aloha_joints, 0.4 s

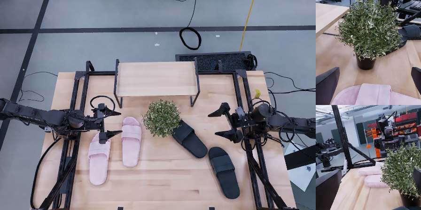R joints -6 3 1 8 -16 14, -21 -217 225, -17 98 9, 96 18 -21, 80. L joints -8 32 12 0 -16 -11, 6 187 176, 13 -94 -31, -98 -17 10, 80. Camera -293 3 1050, 40 1 -92, 0 -100 -2
[-0.133, 0.560, 0.209, 0.007, -0.272, -0.195, 1.00, -0.110, 0.060, 0.011, 0.139, -0.282, 0.238, 1.00]

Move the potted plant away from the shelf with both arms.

[0.018, 0.987, 0.271, 0.288, -0.096, -0.074, 1.00, -0.110, 0.060, 0.011, 0.139, -0.282, 0.238, 1.00]
